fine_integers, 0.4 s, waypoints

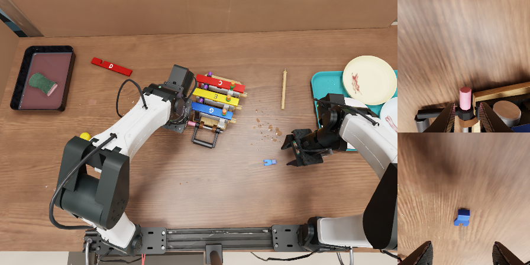R 233 -218 63, -9 40 -91, -98 -18 2, 48. L 362 105 72, 21 -8 -97, 92 -32 23, 21. Camera 63 38 795, 33 2 -95, -2 -100 -3
23276,-21804,6301,-21860,18211,4868,4811,36179,10520,7242,23978,17107,1936,2056

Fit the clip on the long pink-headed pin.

22725,-19452,2602,-20891,19560,4105,4162,36200,10509,7268,23966,17093,1952,2054
